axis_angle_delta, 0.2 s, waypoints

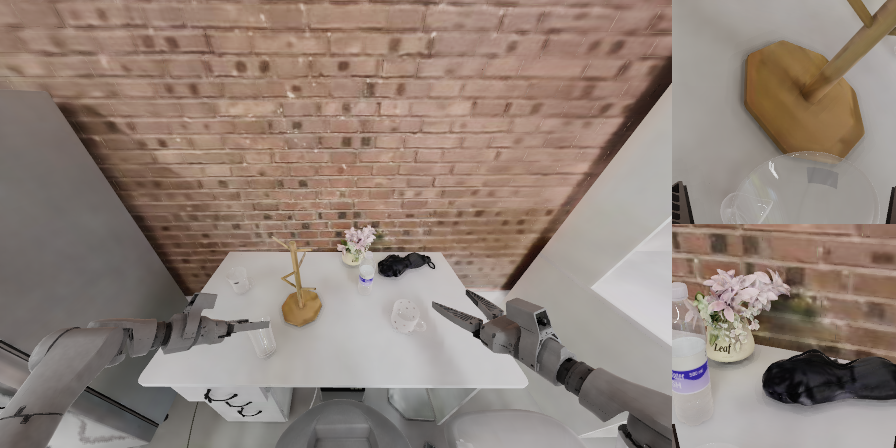R 402 -330 220, 88 29 -37, 31 -95 0, 119. L 407 297 92, 47 -59 -66, -35 -81 48, 111. Base. Camera 51 26 721, 84 -1 -54, -1 -100 0

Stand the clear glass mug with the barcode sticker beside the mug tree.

right position: 0.0 0.0 0.0; rotation: 0.07 1.00 0.06 0.9; gripper: 11.9
left position: -0.3 -0.3 -0.4; rotation: -0.74 0.55 0.39 6.8; gripper: 10.8
base: 0.0 0.0 -0.1
